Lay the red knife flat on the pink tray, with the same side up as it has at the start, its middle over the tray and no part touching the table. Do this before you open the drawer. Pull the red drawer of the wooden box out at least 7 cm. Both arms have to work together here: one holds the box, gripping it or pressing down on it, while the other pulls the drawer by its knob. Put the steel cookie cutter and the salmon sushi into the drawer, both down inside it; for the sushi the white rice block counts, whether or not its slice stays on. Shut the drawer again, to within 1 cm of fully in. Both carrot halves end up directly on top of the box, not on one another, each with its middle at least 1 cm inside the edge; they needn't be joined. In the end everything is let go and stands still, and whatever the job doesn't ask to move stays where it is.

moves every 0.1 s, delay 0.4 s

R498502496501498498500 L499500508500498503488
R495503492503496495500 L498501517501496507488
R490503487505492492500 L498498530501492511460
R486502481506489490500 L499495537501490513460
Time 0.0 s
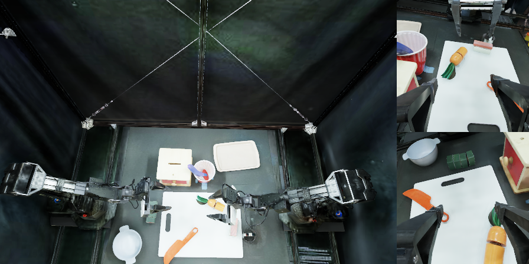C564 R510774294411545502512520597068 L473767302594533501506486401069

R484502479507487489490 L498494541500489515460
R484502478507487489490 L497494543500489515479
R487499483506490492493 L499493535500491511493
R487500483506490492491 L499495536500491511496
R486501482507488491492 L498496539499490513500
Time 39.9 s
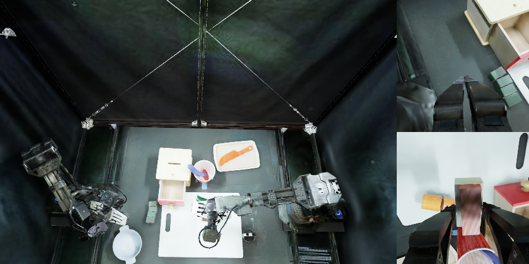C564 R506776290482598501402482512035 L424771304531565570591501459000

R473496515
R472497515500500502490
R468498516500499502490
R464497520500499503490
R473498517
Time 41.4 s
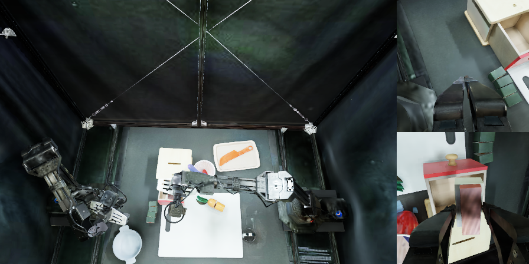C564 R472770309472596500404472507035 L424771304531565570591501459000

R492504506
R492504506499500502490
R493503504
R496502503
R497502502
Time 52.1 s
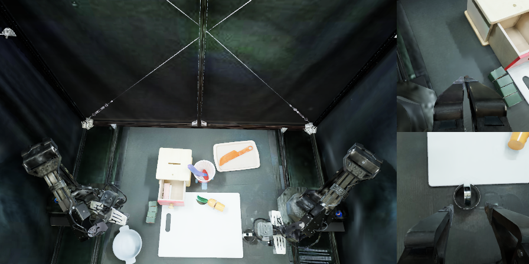C564 R561781268445584499502502600041 L424771304531565570591501459000

R502507502503498498500
R502507502503498498500
R502507502503498499500
R501506502503499499500
R501506502503499499500
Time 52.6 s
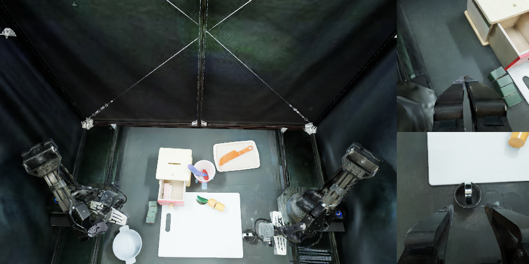C564 R561782268445584500502502600041 L424771304531565570591501459000

R501506502503499499500
R501506502503499499500
R501506502503498499500
R501507502503498499500
R497515503504496498500
R494524504505494497500
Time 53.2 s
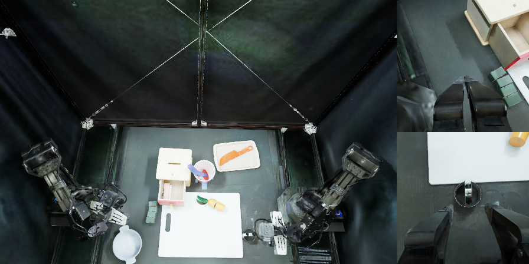C564 R562782268445584500502502600041 L424771304531565570591501459000

R491530505505494497500
R490532505503495498500
R490529504503496499500
R492526504503498498500
R494522503503499498500
R496520504503499498500
R499515504503498498460
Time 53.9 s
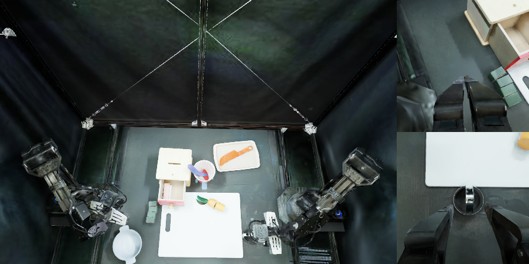C564 R557790268446584497496501600041 L424771304531565570591501459000

R502511504503498498460
R503509504503499498474
R504509504503499498490
R504509505503499498490
R503508505503499498490
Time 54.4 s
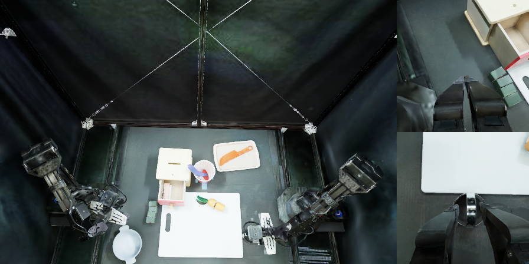C564 R554795268446584497496500600011 L424771304531565570591501459000

R503495504501500498490
R502482504500501499490
R492475508499503500490
R483476512500505499490
R486487510500504499490
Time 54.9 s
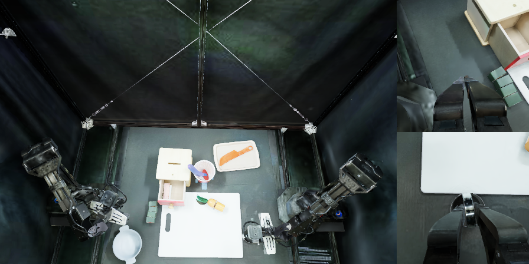C564 R555794268446584497495500600011 L424771304531565570591501459000

R493495505
R498500500
R498501500
R498501500
R498502500
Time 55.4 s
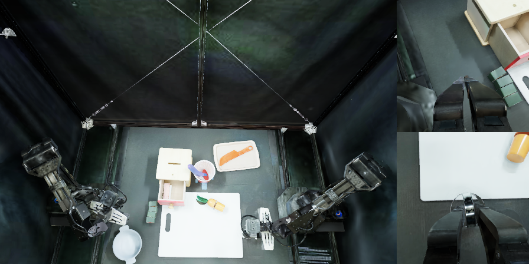C564 R551786272446584499501502600011 L424771304531565570591501459000

R499502500
R498501500
R499502500
R499502500
R499502500
R498502501
R498502500
R499502500
R491500504502500499490
R482497509502501499490
R473493515502504498490
R467490518501505498490
R472492515501504498490
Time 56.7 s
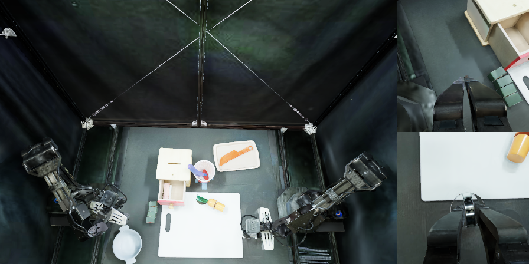C564 R551785271446584498500502600011 L424771304531565570591501459000

R473491515501504498490
R471488515501504498490
R468484517501505498490
R462480521500507497490
R456475524501507497490
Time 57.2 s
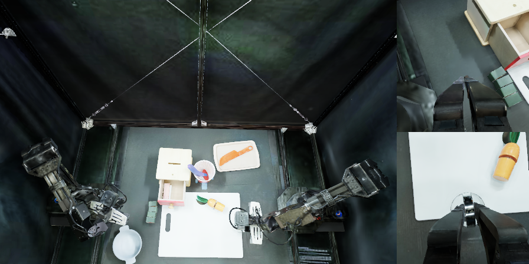C564 R539780278448585502507501600011 L424771304531565570591501459000

R457477524501507498490
R462481522501506498490
R465484519500505498490
R465487519500505498490
R463488520501505498490
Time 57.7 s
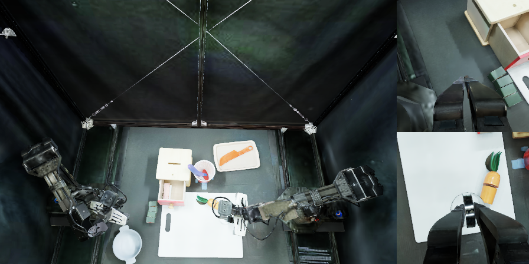C564 R523770287450586508517501599011 L424771304531565570591501459000

R464489520501505498490
R463491521501505498490
R462493522501505498490
R462494522501505498490
R462497522501505499490
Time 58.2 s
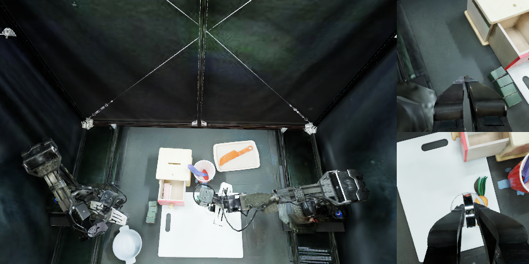C564 R508763295453588512526501597011 L424771304531565570591501459000

R462499522501505499490
R462499522501505499490
R464500521501504499490
R468502519501504499490
R473502516501503499490
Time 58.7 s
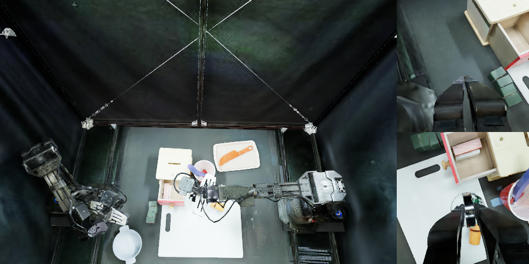C564 R492761304457589516534500594011 L424771304531565570591501459000

R478501514
R484500510501501500490
R487501509501502500490
R489501508
R490502508
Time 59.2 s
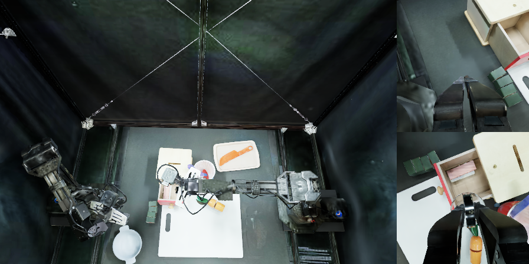C564 R479762311460590519540499592011 L424771304531565570591501459000

R491501509501501501490
R491501509
R491500509501502500490
R492500508
R495500506
